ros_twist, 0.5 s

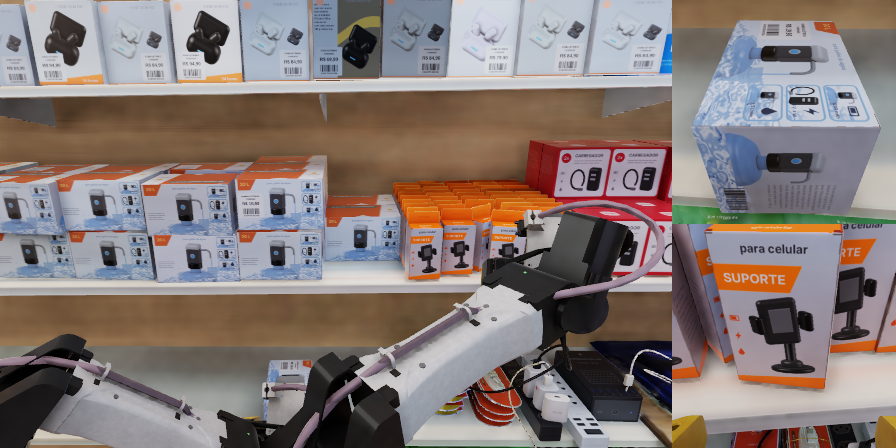R 288 -443 330, 98 -6 -19, -7 -100 -2, 67. L 274 -83 75, 96 7 -26, 7 -100 -1, 93. Camera -321 -173 577, 96 1 -26, 1 -100 0

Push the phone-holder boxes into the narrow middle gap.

right_twist: {linear: {x: 0.038, y: 0.003, z: 0.006}, angular: {x: -0.09, y: -0.13, z: 0.01}}
right_gripper: {position: 0.066}
left_twist: {linear: {x: 0.000, y: 0.000, z: 0.000}, angular: {x: 0.00, y: 0.00, z: 0.00}}
left_gripper: {position: 0.094}
